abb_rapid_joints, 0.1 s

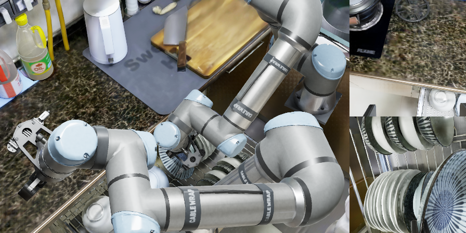R joints -13 -121 -99 -78 80 -81, 283 8 0, 7 -48 -87, 34 83 -43, 7. L joints -45 -52 -110 -85 70 41, 375 483 420, 49 1 -87, 1 -100 -1, 88. Camera -149 730 1337, 32 -49 -81, -83 -55 0
T_ROB_R: MoveAbsJ [-12.8,-120.6,-98.8,-78.4,79.5,-81.2], vmax, fine, tool0;
T_ROB_R: g_MoveTo 6.9;
T_ROB_L: MoveAbsJ [-44.5,-52.5,-110.3,-84.9,69.9,40.6], vmax, fine, tool0;
T_ROB_L: g_MoveTo 87.6;

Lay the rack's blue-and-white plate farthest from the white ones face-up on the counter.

T_ROB_R: MoveAbsJ [-12.5,-110.5,-110.7,-61.2,80.9,-77.5], vmax, fine, tool0;
T_ROB_R: g_MoveTo 0.0;
